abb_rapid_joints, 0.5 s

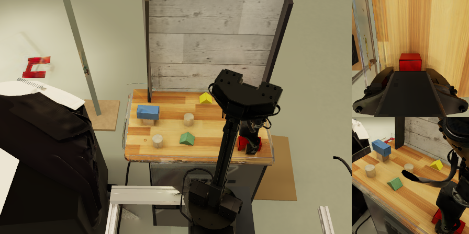R joints -26 9 43 3 38 -118, 217 -114 21, 0 -1 -100, 100 -1 0, 51. Camera -298 70 809, 60 2 -80, 2 -100 0
MoveAbsJ [-25.5,9.2,42.6,2.8,38.3,-118.1], vmax, fine, tool0;
g_MoveTo 50.9;

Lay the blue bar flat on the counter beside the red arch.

MoveAbsJ [-14.6,-1.1,41.3,3.1,49.6,-107.0], vmax, fine, tool0;
g_MoveTo 55.9;
